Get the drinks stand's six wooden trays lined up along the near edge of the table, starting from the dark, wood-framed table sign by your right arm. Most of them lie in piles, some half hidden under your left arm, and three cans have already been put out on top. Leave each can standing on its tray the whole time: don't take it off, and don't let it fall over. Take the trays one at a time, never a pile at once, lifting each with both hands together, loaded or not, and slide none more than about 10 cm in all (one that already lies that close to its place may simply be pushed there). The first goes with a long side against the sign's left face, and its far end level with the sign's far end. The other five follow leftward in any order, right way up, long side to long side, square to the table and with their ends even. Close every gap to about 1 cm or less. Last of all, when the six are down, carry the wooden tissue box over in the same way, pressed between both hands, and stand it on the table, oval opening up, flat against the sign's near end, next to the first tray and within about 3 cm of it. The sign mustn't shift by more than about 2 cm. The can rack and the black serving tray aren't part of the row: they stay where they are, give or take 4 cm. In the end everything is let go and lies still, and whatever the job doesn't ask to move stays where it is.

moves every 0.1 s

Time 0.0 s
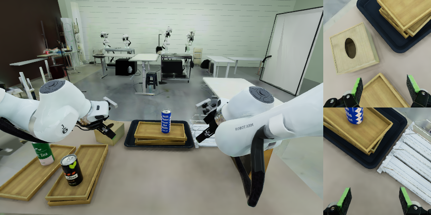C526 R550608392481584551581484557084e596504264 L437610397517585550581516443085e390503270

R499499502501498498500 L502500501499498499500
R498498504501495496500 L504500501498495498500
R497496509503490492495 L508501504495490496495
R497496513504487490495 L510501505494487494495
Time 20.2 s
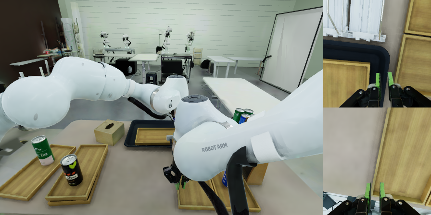C526 R518626341497600499598503521016e591504265 L529626405518598502521498402017e426536329

R505499537500475503500 L459497531499475503500
R505500541501473503500 L456498531500474502500
R505500541501473503500 L456499528500474501500
R505499544502474504500 L458499526500474501500
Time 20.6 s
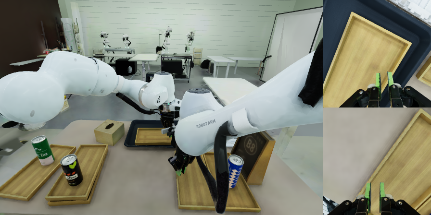C526 R520626355493600499584507553016e589504273 L513626417513599507553499415017e422533329

R506499545502474504500 L458499525500474501500
R505499547502474504505 L458498523500474501500
R504499549503474503505 L457499521501474500500
R504499552503474503505 L457499519502474500505
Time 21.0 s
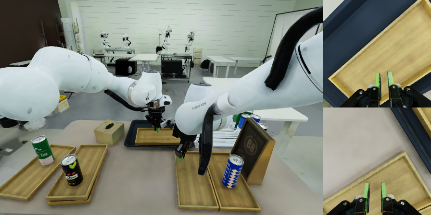C526 R523626375488599499557507582021e586506285 L495626428508599512582500442017e418531328

R505499553503474504500 L457500517502474499505
R505499555503474504500 L457500515502474499505
R505499556503474504500 L457500514502474499500
R503500552503476503500 L462501510503476499500
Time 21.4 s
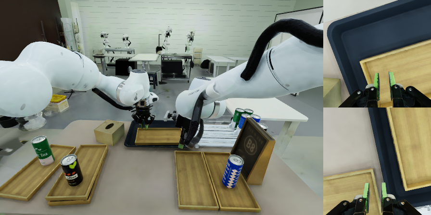C526 R526627400483599500517503598021e583511300 L474626436502598518598501482022e414527326

R503501548503479503500 L467502508503479499500
R502501534502486502500 L477503504502486499500
R501500523501491502500 L484502502501491499500
R499499509500495501500 L495500500501496499500
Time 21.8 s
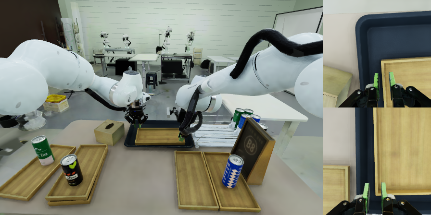C526 R527628412480598499499501600021e581516310 L465627439500598521600500501022e413525325

R499498503
L502499499
R499498500
R499498500
hold
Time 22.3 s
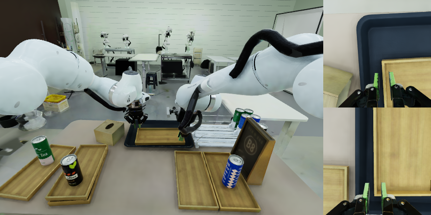C526 R527628413480598499497501600021e581517311 L465627439500598521600499502022e413525324

hold
hold
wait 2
R501507500 L500507500
R501515499 L500514500
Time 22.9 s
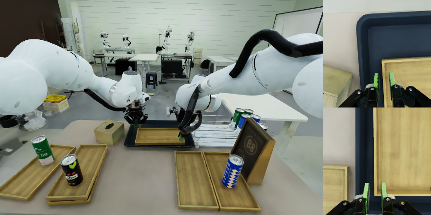C526 R527629413480598498497501600021e581517311 L465628438500598521600500502022e413525324

R500520500 L500520501
R499520501 L500520502
R499511501501500500479 L500512501500499500478
R500506500501500500479 L500506501500499501478
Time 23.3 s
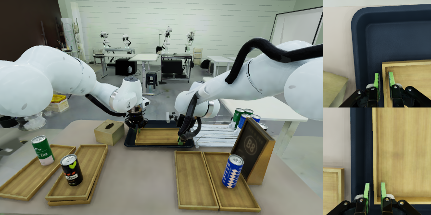C526 R527635413480598498497501600020e580519314 L465635438500598520600499502021e414527326

R500501500501500500481 L500501501501500501480
R500500500500500500490 L500500502501500500491
R500500500500500500494 L500501502501500500495
R500499500500500500494 L500500501500500500495
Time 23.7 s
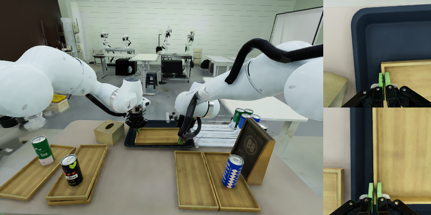C526 R527636413480598499498501600006e580519313 L465635438500598521600500502006e414527326

R500493500500500500495 L500494501500500500495
R500487500 L500488501
R500483499 L500483501
R500483499 L500484500
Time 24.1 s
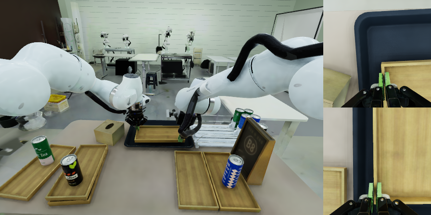C526 R527632413480598499498501600006e581518312 L465631438500598521600500502006e413526325

R501491499 L500492500
R501497500 L500498500
hold
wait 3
R499498494500502500495 L501497500500502500495
